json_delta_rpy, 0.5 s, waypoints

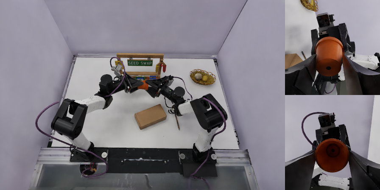R 355 -18 212, 57 81 12, -2 17 -99, 60. L 351 24 219, 47 -88 -5, -20 -16 97, 50. Camera -149 10 974, 50 0 -87, 1 -100 1

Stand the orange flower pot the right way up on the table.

{"right": {"position": {"x": -7.3, "y": -12.5, "z": -0.8}, "rotation": {"roll": -0.8, "pitch": -0.7, "yaw": 0.1}, "grip": 0.51}, "left": {"position": {"x": -8.8, "y": 14.4, "z": 0.8}, "rotation": {"roll": 0.2, "pitch": -0.5, "yaw": -0.1}, "grip": 0.80}}
